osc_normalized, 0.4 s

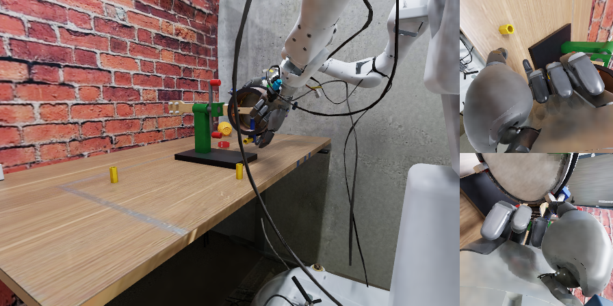R 529 -41 248, -20 96 -21, -65 3 76, 0, tips -53 -160 221, -56 -164 221, -30 -140 134, -6 -137 139, 10 -146 127. L 354 145 106, 47 38 -79, 63 -78 0, 35, tips -61 148 219, -60 193 219, -28 153 120, -7 157 116, 12 161 110. Camera 28 820 242, 52 -83 -22, -85 -53 0

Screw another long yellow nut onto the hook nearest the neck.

[0.000, 0.000, 0.000, 0.000, 0.000, 0.000, 1.00, 0.005, -0.006, -0.004, 0.000, 0.000, 0.000, 0.000, 0.000, 0.000, 0.000, 0.000, 0.000, 0.000, 0.000, 0.000, 0.049, 0.053, -0.067, 0.023, -0.035, -0.005, 0.21, 0.000, 0.000, 0.000, 0.000, 0.000, 0.000, 0.000, 0.000, 0.000, 0.000, 0.000, 0.000, 0.000, 0.000, 0.000]
